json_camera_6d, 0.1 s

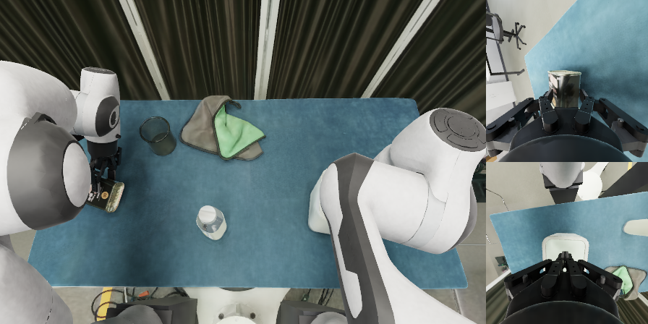R 259 90 651, 0 40 92, -99 -15 6, 1. L -406 58 857, -21 83 51, 25 -46 85, 58. Camera 869, 0 -39 -92
{"right": {"position": [0.259, 0.090, 0.651], "rotation": [-0.163, 0.904, -0.396, -0.987, -0.151, 0.062], "gripper": 0.001}, "left": {"position": [-0.406, 0.058, 0.857], "rotation": [-0.944, -0.309, 0.116, 0.255, -0.460, 0.851], "gripper": 0.058}}

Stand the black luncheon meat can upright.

{"right": {"position": [0.259, 0.090, 0.652], "rotation": [-0.163, 0.904, -0.395, -0.987, -0.151, 0.062], "gripper": 0.000}, "left": {"position": [-0.399, 0.055, 0.835], "rotation": [-0.951, -0.283, 0.125, 0.293, -0.694, 0.658], "gripper": 0.018}}
